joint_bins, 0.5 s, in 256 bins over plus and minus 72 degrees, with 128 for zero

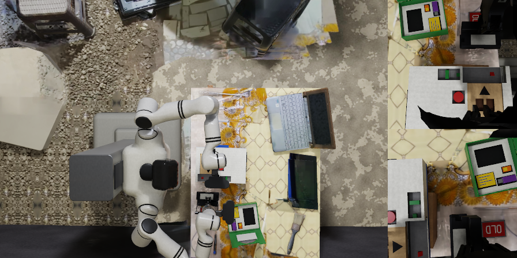R joints 64 63 -116 -113 -81 -101 260, 247 -176 107, 0 1 -100, -4 -100 -1, 22. L joints -95 -74 134 91 74 84 -171, 269 10 128, -1 -14 -99, -100 3 0, 13. Camera 201 215 1998, -1 -3 -100, 100 0 -1

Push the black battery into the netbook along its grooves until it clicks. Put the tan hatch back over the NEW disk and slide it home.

137 134 126 132 129 127 134 29 152 137 121 134 129 114 145 17
